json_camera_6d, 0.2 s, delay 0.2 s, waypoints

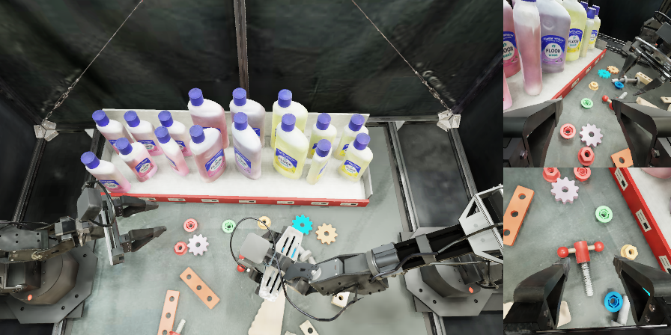R 12 195 793, -52 -4 85, 43 -87 22, 54. L -202 106 743, 91 -19 37, 39 70 -60, 54. Camera 875, -2 -44 -90
{"right": {"position": [0.012, 0.195, 0.793], "rotation": [-0.737, -0.483, -0.472, 0.431, -0.875, 0.222], "gripper": 0.054}, "left": {"position": [-0.202, 0.106, 0.743], "rotation": [0.148, -0.691, -0.708, 0.390, 0.698, -0.600], "gripper": 0.054}}

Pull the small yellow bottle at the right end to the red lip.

{"right": {"position": [0.041, 0.115, 0.743], "rotation": [-0.709, -0.535, -0.460, 0.500, -0.841, 0.208], "gripper": 0.054}, "left": {"position": [-0.173, 0.017, 0.697], "rotation": [0.217, -0.664, -0.715, 0.484, 0.709, -0.512], "gripper": 0.054}}
